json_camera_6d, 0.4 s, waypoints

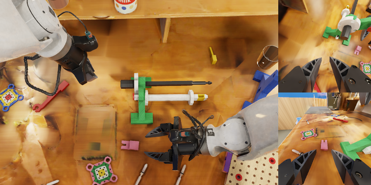R 37 155 749, -85 16 50, 8 -91 42, 45. L -136 -56 737, 33 32 89, 37 82 -43, 33. Camera 784, 0 -42 -91
{"right": {"position": [0.037, 0.155, 0.749], "rotation": [-0.521, -0.394, -0.757, 0.080, -0.906, 0.416], "gripper": 0.045}, "left": {"position": [-0.136, -0.056, 0.737], "rotation": [0.868, -0.473, -0.152, 0.372, 0.822, -0.432], "gripper": 0.033}}

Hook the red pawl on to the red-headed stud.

{"right": {"position": [0.037, 0.156, 0.749], "rotation": [-0.520, -0.394, -0.757, 0.076, -0.905, 0.419], "gripper": 0.046}, "left": {"position": [-0.281, -0.022, 0.791], "rotation": [0.624, -0.709, 0.329, 0.782, 0.565, -0.264], "gripper": 0.032}}
